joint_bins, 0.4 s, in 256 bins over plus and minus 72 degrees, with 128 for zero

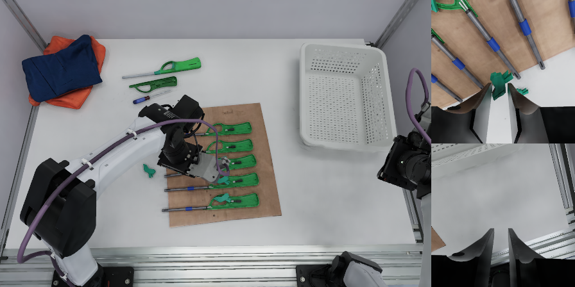R joints -22 65 62 -57 1 0, 226 -400 185, 45 -20 -87, -40 -92 0, 20. L joints -35 109 82 -61 12 81, 295 106 64, -10 -20 -97, -90 44 1, 16. Camera 10 10 870, 39 -2 -92, -1 -100 1

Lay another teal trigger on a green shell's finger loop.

128 128 128 128 128 128 52 124 155 171 123 127 87 0
